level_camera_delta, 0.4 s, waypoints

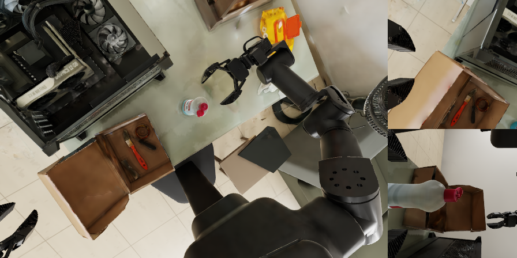R 232 704 50, -70 17 -69, -70 0 71, 100. L -302 545 -251, 14 96 26, 88 0 -48, 42. Camera 870, 23 97 -10, 97 -24 0

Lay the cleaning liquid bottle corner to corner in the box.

R452520454500500500499 L500500500500500500501
